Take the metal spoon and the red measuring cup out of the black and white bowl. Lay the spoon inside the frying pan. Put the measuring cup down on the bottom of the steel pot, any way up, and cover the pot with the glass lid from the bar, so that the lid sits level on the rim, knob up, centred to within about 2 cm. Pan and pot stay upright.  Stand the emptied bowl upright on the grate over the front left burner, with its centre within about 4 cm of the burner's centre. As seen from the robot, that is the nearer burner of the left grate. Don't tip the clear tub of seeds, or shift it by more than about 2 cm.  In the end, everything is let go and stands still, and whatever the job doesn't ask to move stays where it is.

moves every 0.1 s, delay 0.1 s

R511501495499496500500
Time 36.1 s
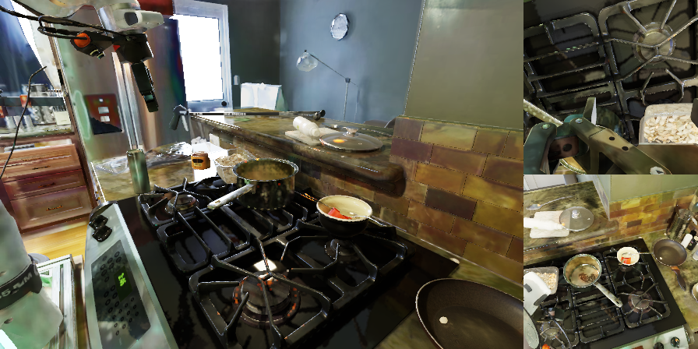C522 R435526419518598503466503594087e351458320

R522503490499493501500
R535504485498489501500
R546505481498486501500
R550505480498485501500
R539504486499488501500
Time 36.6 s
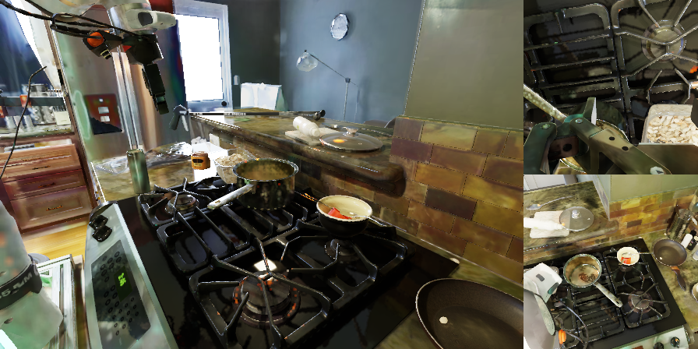C522 R443527414516599503457504590087e354457320

R539504486498488501500
R540503486498486500500
R546502484498485500500
R540500487498487500500
R542500486498487501500
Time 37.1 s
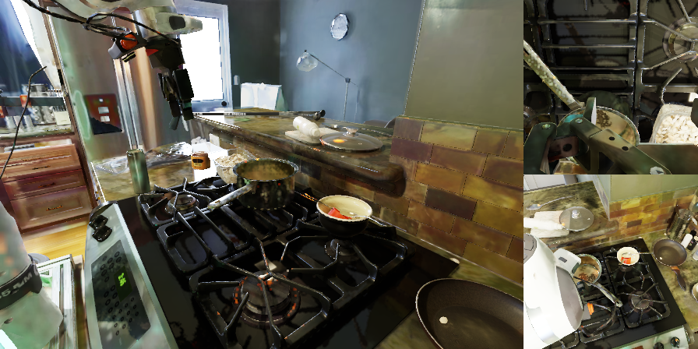C522 R457530407513599504443505582087e361453322

R545499486498486500500
R550500484498485500500
R542499487498488500500
R543500487498487501500
R545500486497486501500
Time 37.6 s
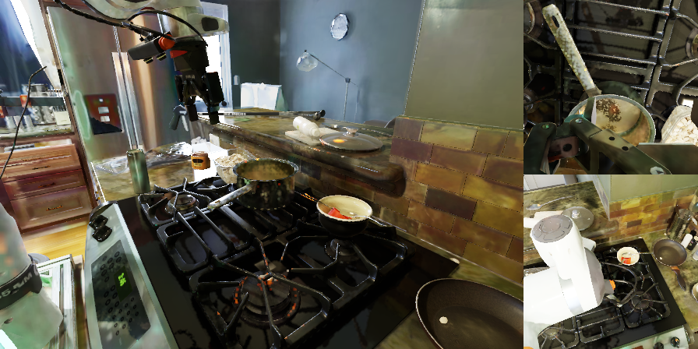C522 R469531402511599504432505573087e368451325

R550500484497485500500
R544500486498488500500
R545500486498487500500
R547500485497486500500
R551500483497484500500
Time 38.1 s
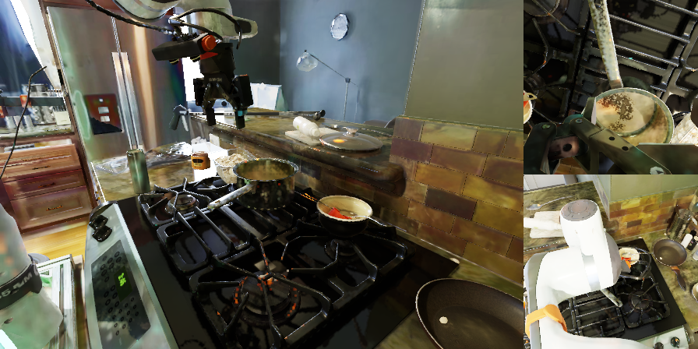C522 R482533396508600503421504561087e377448329

R544500486498488500500
R546501485498487500500
R548501484497486500500
R552501482497485500500
R544500485497488500500
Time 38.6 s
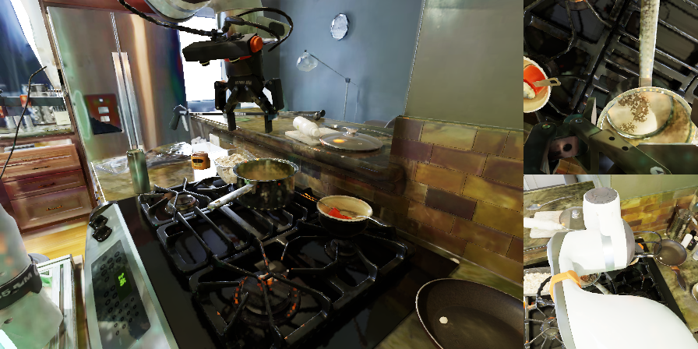C522 R497534390506600503411504546087e387447334

R546500484497487500500
R547500483497486500500
R551500481497485501500
R542500484498488501500
R543501484498488501500
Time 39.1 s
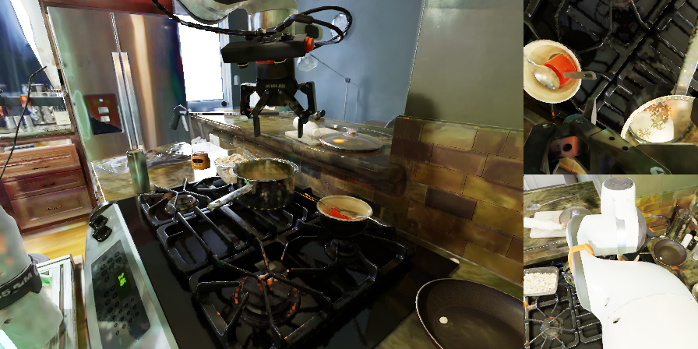C522 R512536383506600501405505531087e398448339

R543502485498488502500
R547502484498487503500
R539501487499489503500
R540504487499488503500
R541506486499487503500
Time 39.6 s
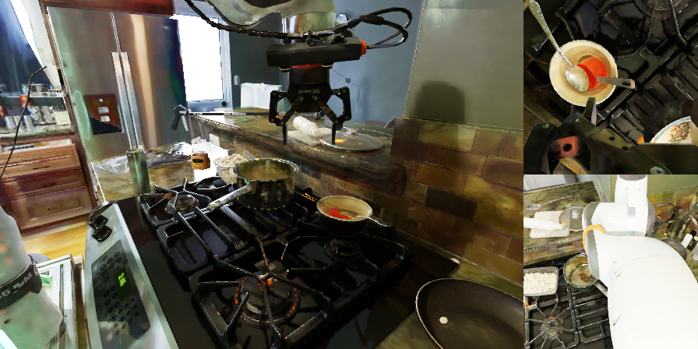C522 R525538378505600498402505519087e408450344

R545507484499485503500
R537505487499488503500
R536507488499488503500
R533507490499488503500
R532507490499488503500
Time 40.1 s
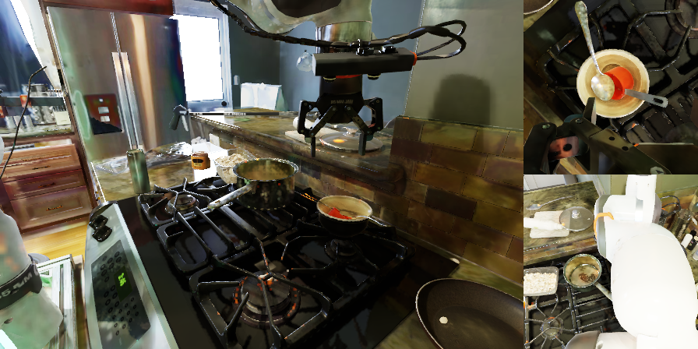C522 R538543372504600496400504502087e420454349

R529506491499489503500
R525505492500491503500
R519502495500494503500
R515500497501495502500
R513499498501495502500
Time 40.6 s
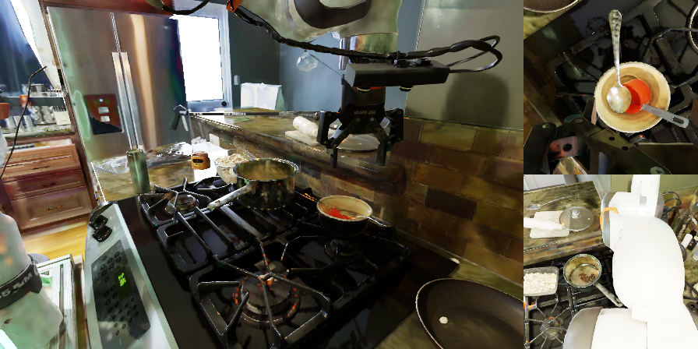C522 R546547368502600495400502492087e427458351

R511499498501495502500
R511499497501495502500
R511500497501495502500
R511500497501496502500
R509499498501497502500
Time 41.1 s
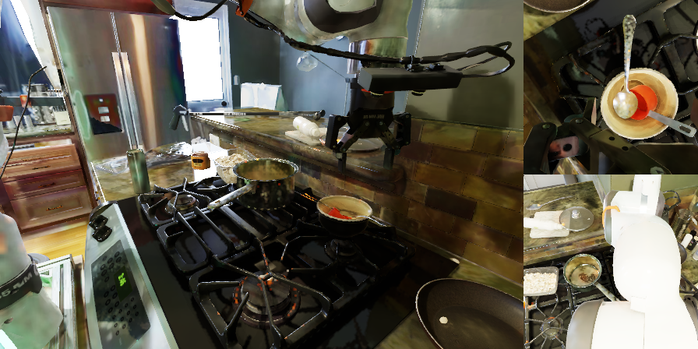C522 R549548367502600494401501488087e430460352

R506498500501498501500
R504496501
R503495501
R503494501
R503495501
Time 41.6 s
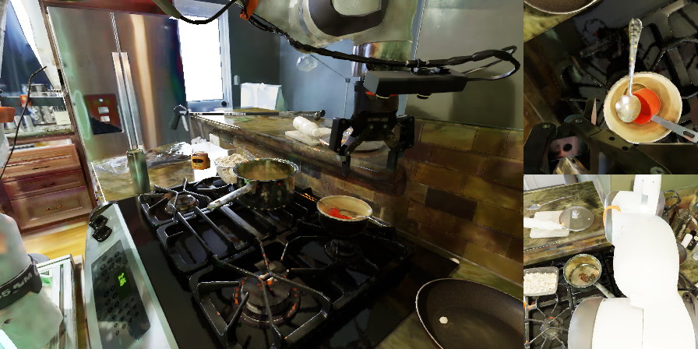C522 R550549367502600494401501486087e432461352

R502496501
R501498501
hold
hold
hold
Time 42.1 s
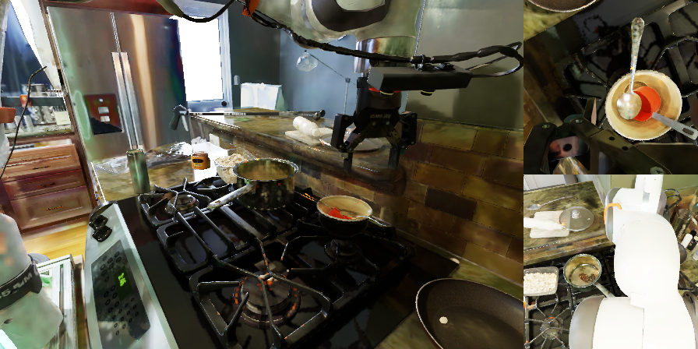C522 R550548367501600495401500486087e432462352

hold
hold
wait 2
R500507496499500500460
R500515493497500500460
R501528487495501500460
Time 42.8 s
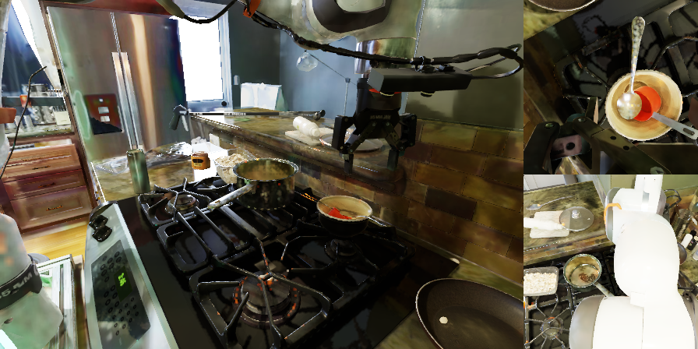C522 R550549367500600495401500486075e433462352

R502536484494501499464
R503533485494500498474
R503530485493501497483
R503524487494501496493
R503520488494501496500
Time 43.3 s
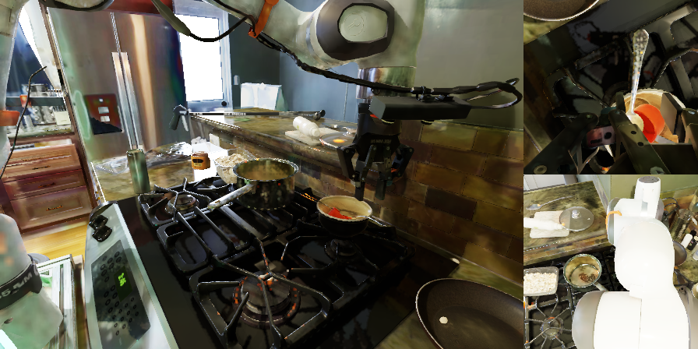C522 R551560363498599490401497486039e436464353

R502518488495501496500
R502515489495501496500
R502513490495502496500
R502511490495502496500
R502511491495502496500
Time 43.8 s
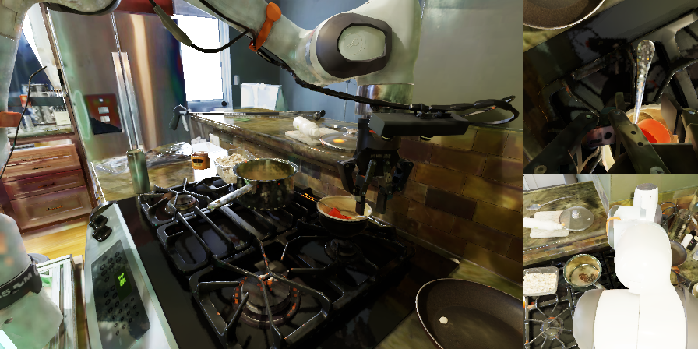C522 R551565361498599487401497486039e437466354

R502511491496502496500
R502510491496501496500
R502507492496501496500
R502504493496501496500
R502502494497501496500
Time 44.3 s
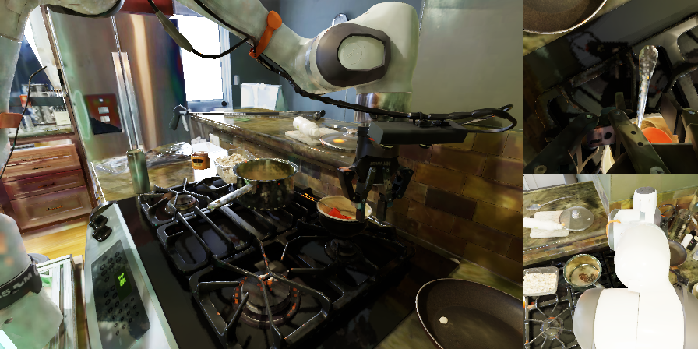C522 R551568360499599486401497486039e438466354

R502502495497501496500
R502502495497501496500
R500501496498501497500
R498500497
R497498499
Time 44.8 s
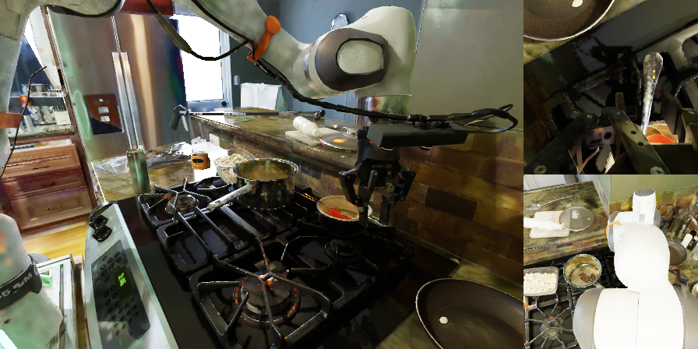C522 R552569358501599483401499487039e438466354

R497497500
R497496500
R498497500
hold
hold
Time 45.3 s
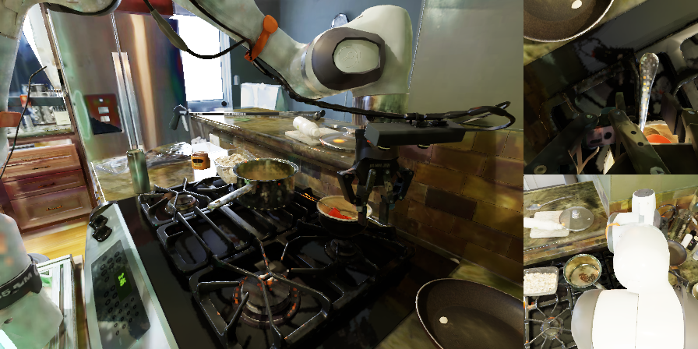C522 R551568358502599483401500487039e437465354

hold
hold
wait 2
R501501500500500500460
R501501500500500500460
R501501501500500500464
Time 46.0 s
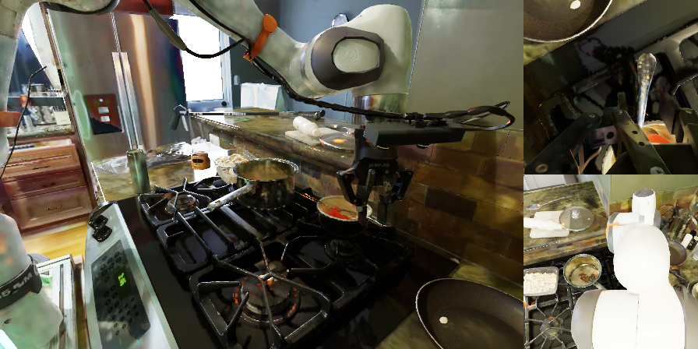C522 R551568358502599483401500487031e436465354

R501501500500500500473
R501501500500500500483
R501501500500500500491
R501501500500500500491
R501501500500500500491
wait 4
R501491500
R502482499
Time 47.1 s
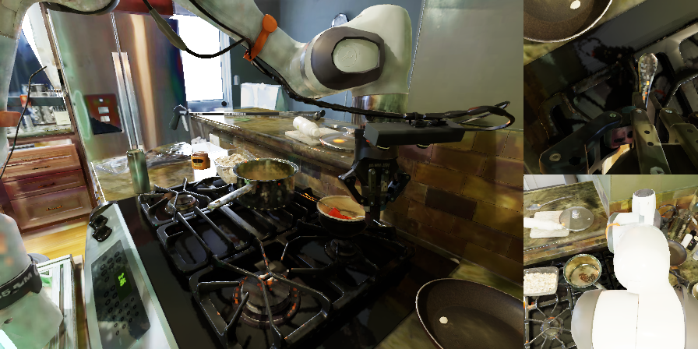C522 R551568358502599483401500487008e436465354

R502466499
R501451497
R498449497
R496453496
R494468497
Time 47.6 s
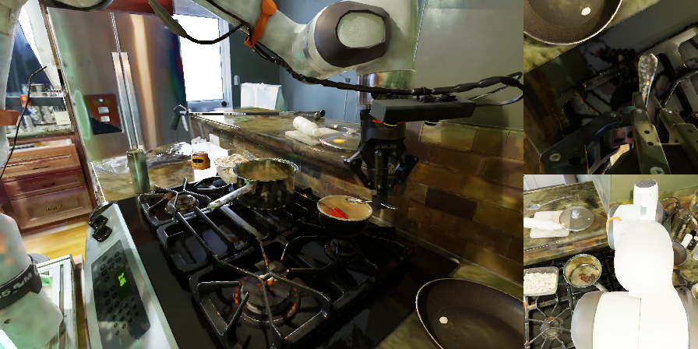C522 R553558358504599483401502488008e435464353

R494481497
R494491498
R494494498500499503491
R494494498
R494494498
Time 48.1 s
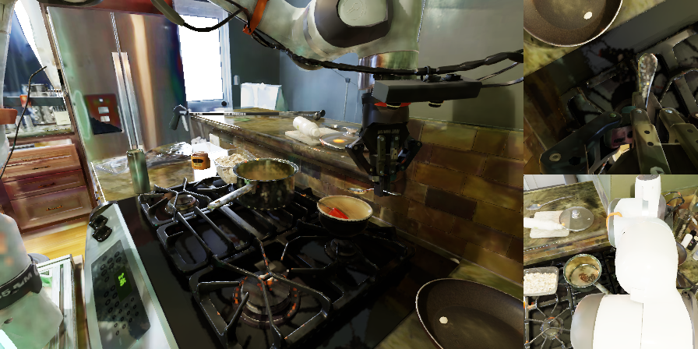C522 R553553358504599483401502488008e434463352

R496494499
R498495500
R499496501
R499498501
hold
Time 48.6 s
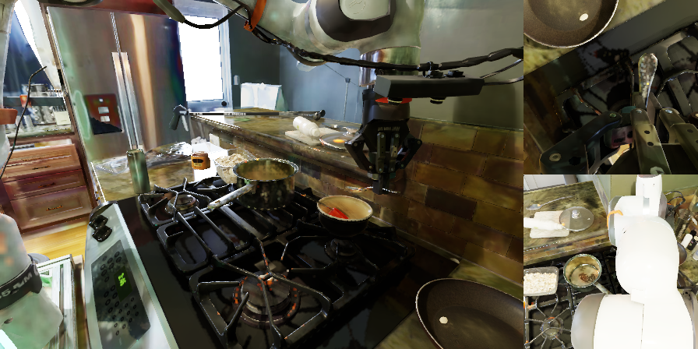C522 R552552357502599483401500487008e434463352

hold
hold
hold
hold
hold
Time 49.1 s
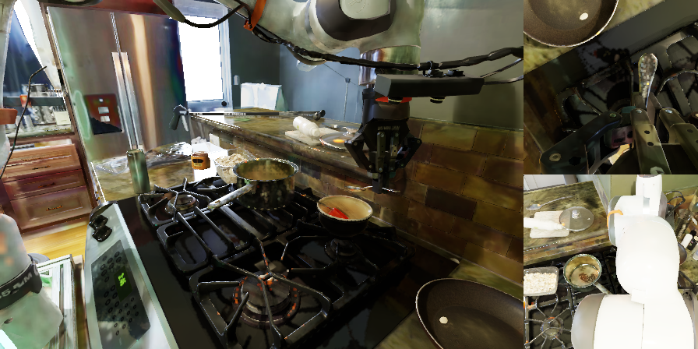C522 R552552357502599483401500487008e434463352

R505498492501504499491
R511496483503507499491
R519495472504512498491
R525495465506516498491
R528498466506517498492
R531504465506518498491
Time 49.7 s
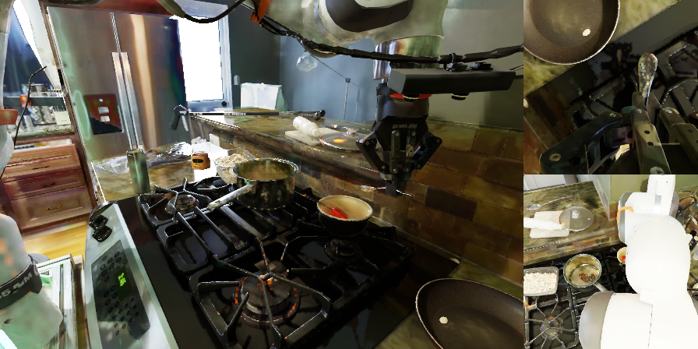C522 R555549349502599487400502496008e435463349

R533509466505518498492
R534512467505518498492
R535515466505519499492
R535516465505519499492
R535517465504518498491
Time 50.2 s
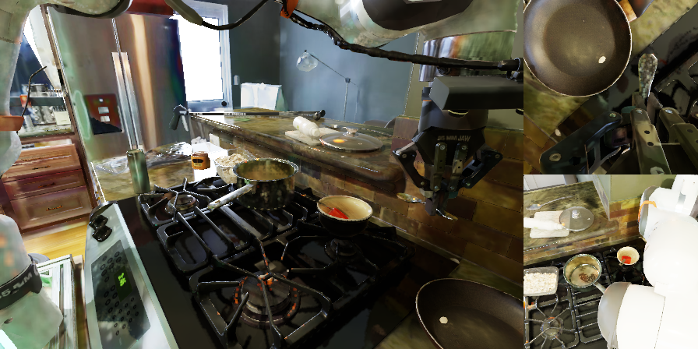C522 R565551333503600496402503519008e443469344

R535521465505519498492
R534525467505520498492
R530524473505518498492
R528531477505520498491
R526537481505521498492
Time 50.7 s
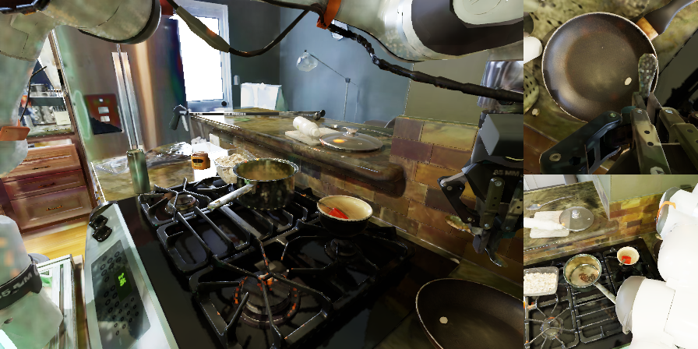C522 R573558320505600503408503539008e451477339

R522532487504518498492
R520538492504518497492
R519543496504519496492
R516542498504517496492
R512547499504518496492
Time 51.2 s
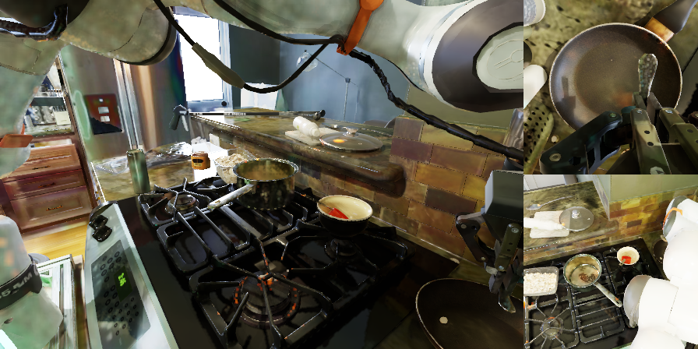C522 R576570317506599508418500558008e456483336

R509549500505518496492
R507548500505518496492
R506535500503513497492
R505531500501509497492
R505527500500507497492
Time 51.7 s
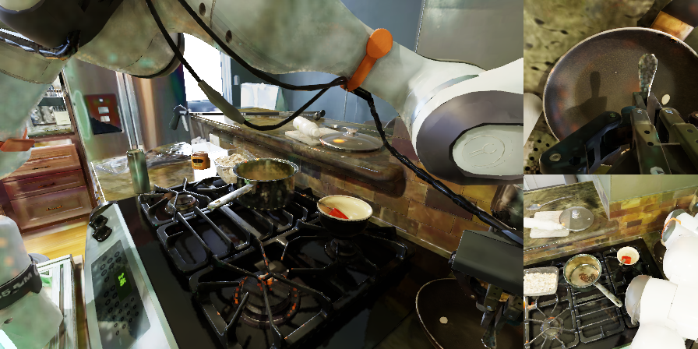C522 R577585316510599512428498569008e458487336

R505526501500506497492
R505525500500505498492
R505521499500504498492
R505518499500504498492
R505517499500504498491
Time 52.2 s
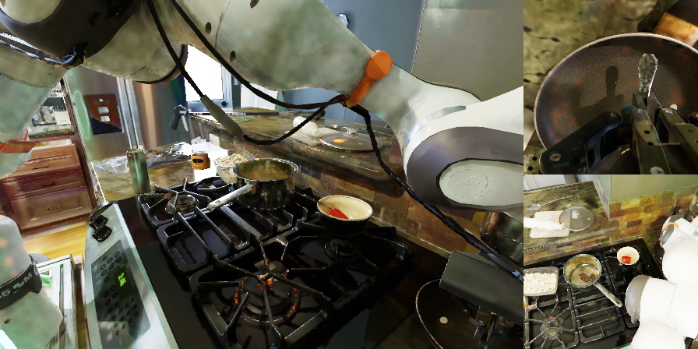C522 R577590317510599513430498571008e459489336

R505516499500503498492
R505517499499503498492
R506517499499503498491
R506517499499503497492
R506514499499503497492
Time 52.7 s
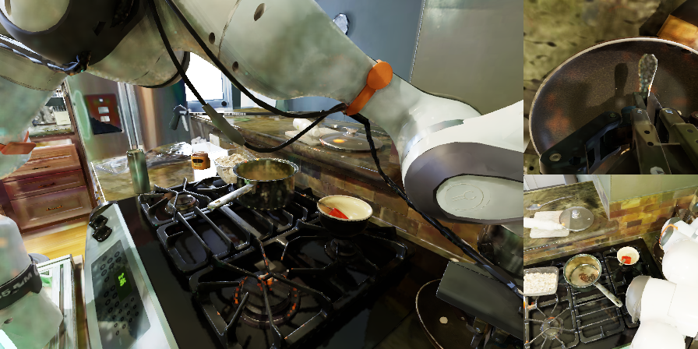C522 R577594317510599513430498571008e460490336

R505511499499503498492
R504509498499503498492
R505507498499503498492
R505507498499503498492
R505507498499503498492
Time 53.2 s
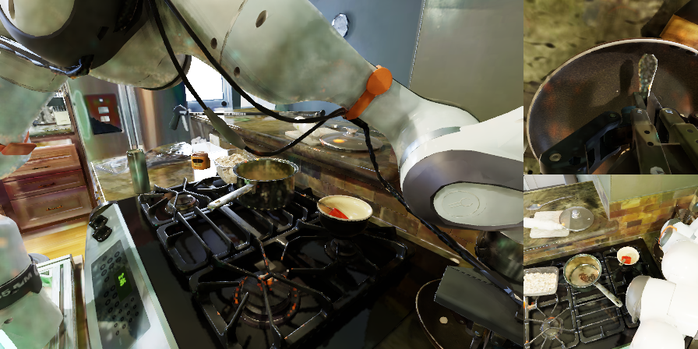C522 R578595317511599513430498572008e460491336

R503507499
R502505500
R501503501
hold
hold
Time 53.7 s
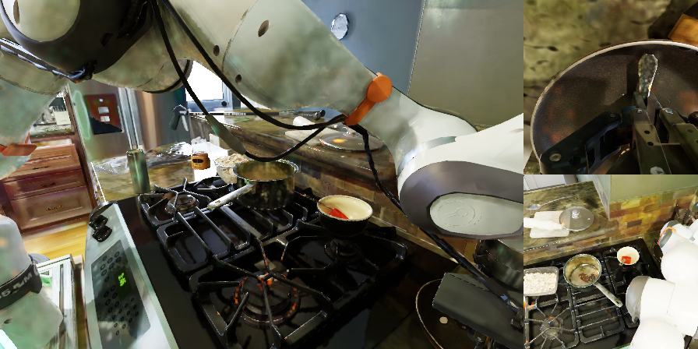C522 R579597316513598512432500573008e461492336

hold
hold
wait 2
R499499499500499500536
R499499499500499500536
R499498499500499500534
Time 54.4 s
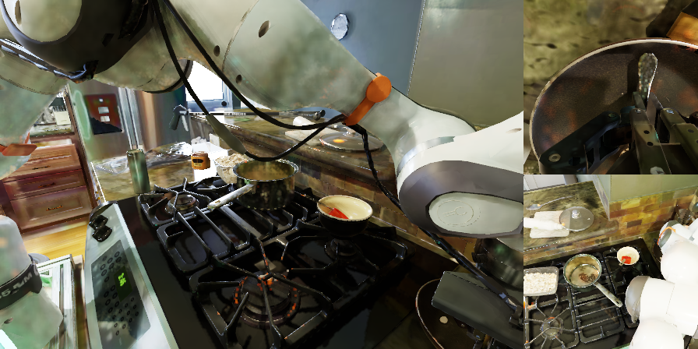C522 R579597317513598512432500573014e461492336

R499498499500499500525
R499498499500500500516
R499497499500500500508
R498486500500502501500
R498474501500504503500
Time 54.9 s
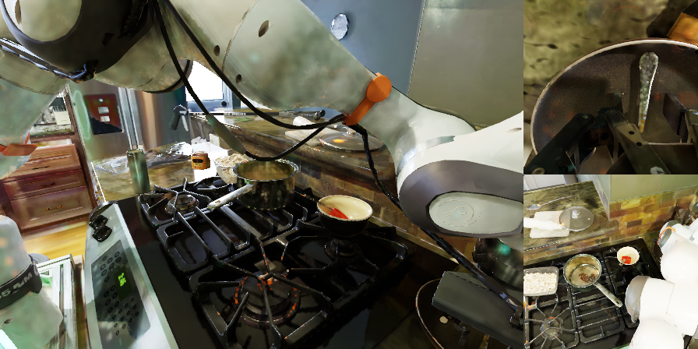C522 R579597316513598511432501573044e460491336

R496454504499509505500
R494438505499513508500
R492426507497516510500
R489421508496517511500
R483425515495520512500
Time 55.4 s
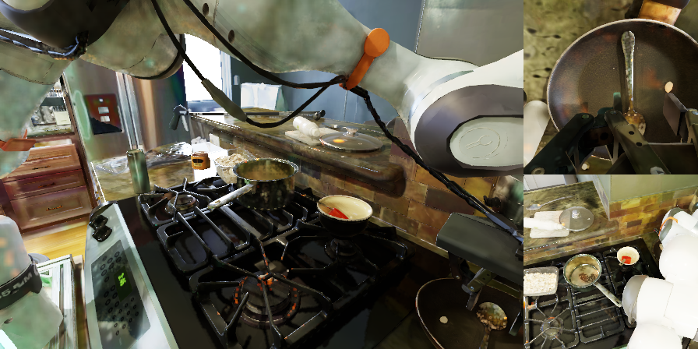C522 R579579319510599511442497581044e458486338

R478432521495522512500
R474450527495520512500
R472465529494518511500
R471476529494517511500
R477487518495513508500
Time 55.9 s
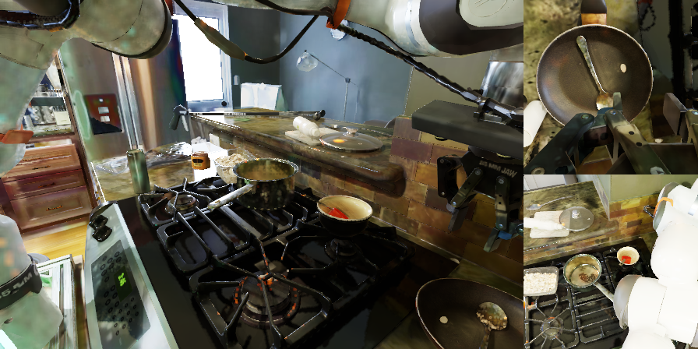C522 R572556330500600508462493592044e453479342

R474493519495512508500
R470497521495512508500
R465498527495513508500
R470497521496510507500
R468498523496510507500
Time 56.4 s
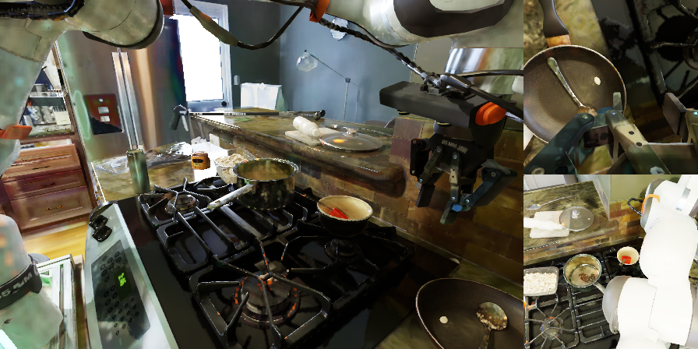C522 R564553343493600506477493597044e449475347

R466499524496510507500
R463501527495511507500
R468500521495509506500
R467500523495509506500
R467500524496510507500
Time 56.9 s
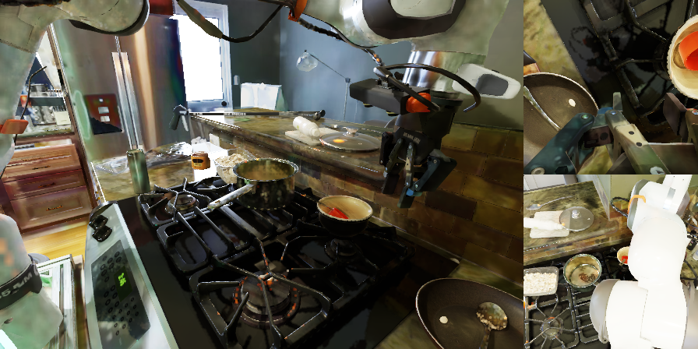C522 R556553353488599505487493599044e444471351

R464500527496511507500
R470500520496509506500
R469499522495509506500
R468499524495510506500
R465499529495511507500
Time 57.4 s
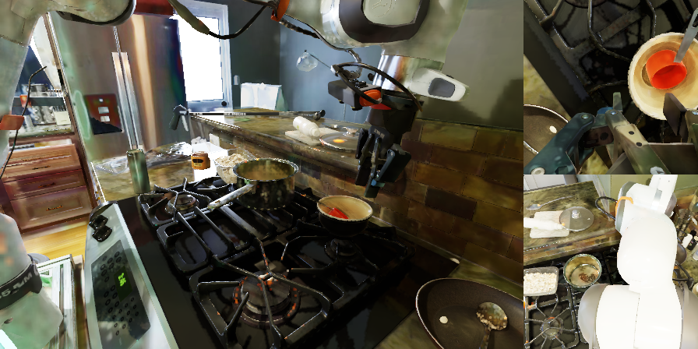C522 R547554365483598506498494600044e440468354

R471499522495509506500
R470503523495509506500
R468508522495511506500
R466511524495512507500
R467516520496509505500
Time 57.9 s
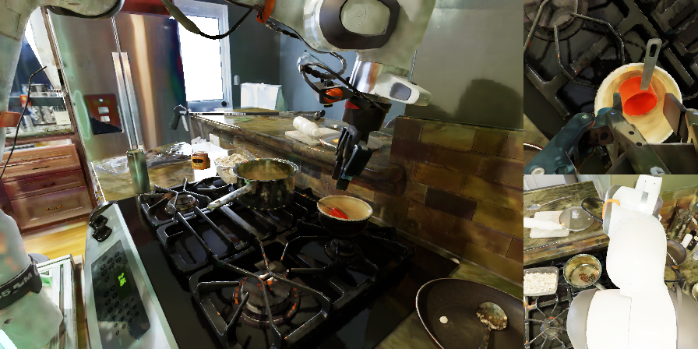C522 R536557377477597506511497599044e436465357

R472518514497505503500
R478518508497503501500
R483516504498502500500
R488512502498502499500
R491510501
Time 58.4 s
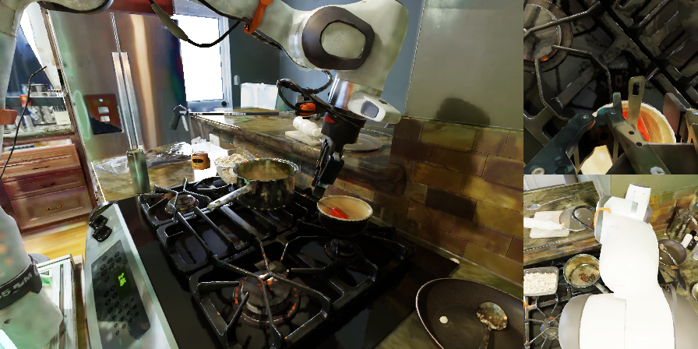C522 R528564382473596506515498599044e433464358

R493508501498501499500
R494507500
R495507500
R496507500498501499500
R496508500498501499500
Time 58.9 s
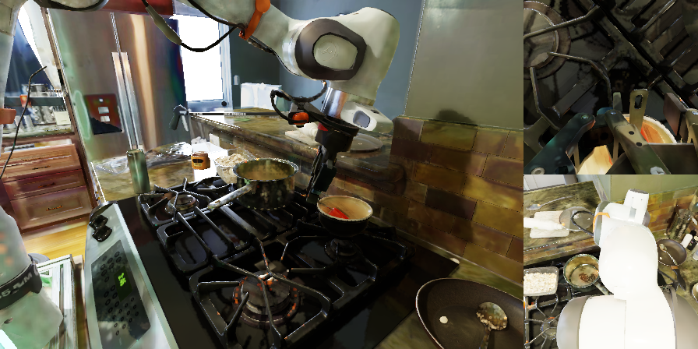C522 R526567382473596506515498599044e432463358

R497505500498501499500
R498502500498501498500
R499500500498501498500
hold
R500498500
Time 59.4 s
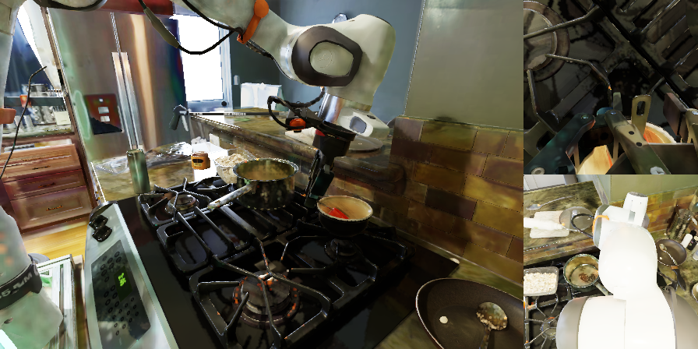C522 R525569382473596506515498599044e432463358

hold
hold
R500499498
R500500497
R501500497
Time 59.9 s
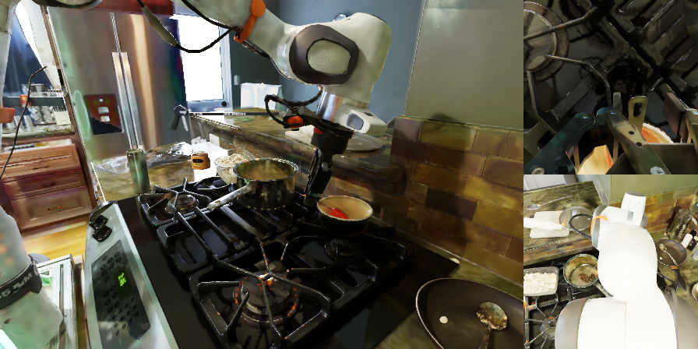C522 R525568383475597504516500599044e431462357

R501500498
hold
hold
hold
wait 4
R501500500500500500460
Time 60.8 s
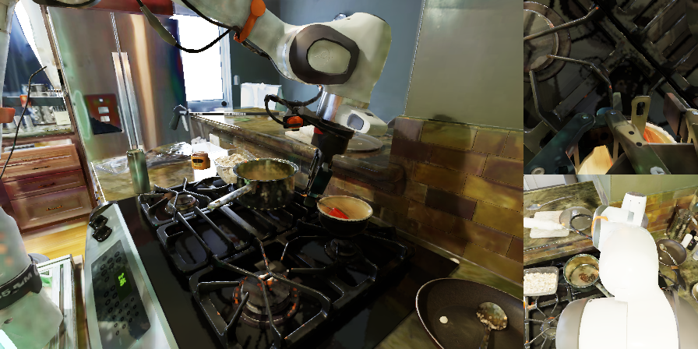C522 R525568382475597504516500599044e431462357

R501500500500500500460
R501500500500500500460
R501500500500500500469
R501500500500500500478
R501500500500500500485
